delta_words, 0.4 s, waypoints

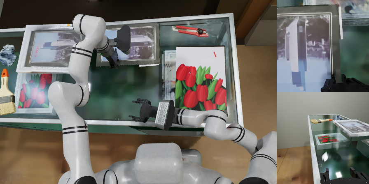R -142 816 136, -88 43 21, 22 -3 97, 57. L -225 834 354, 0 100 6, -2 6 -100, 23. Camera 849, -15 96 25, 99 15 0

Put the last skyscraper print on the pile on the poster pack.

R down 1 near 1 tipaway 0 open 1 L left 1 down 3 away 1 tipnear 1 open 1
